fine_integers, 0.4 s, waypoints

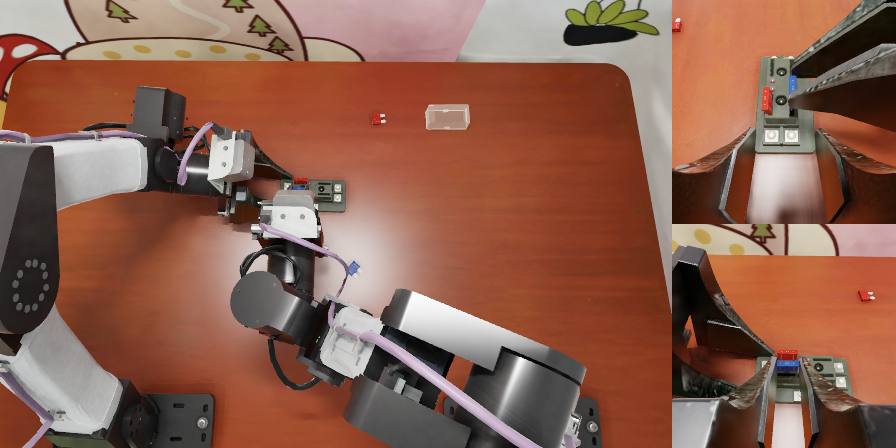R 299 45 60, 99 -1 -10, -1 -100 2, 18. L 313 70 18, -2 -97 -24, -100 1 2, 48. Camera 103 -9 675, 24 0 -97, 1 -100 0
29851,4480,6037,23168,116,20938,1796,31341,7003,1818,13832,-13788,10559,4782

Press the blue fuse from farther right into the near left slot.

29871,4506,5148,23153,90,20957,296,31324,7008,1827,13832,-13794,10548,3754
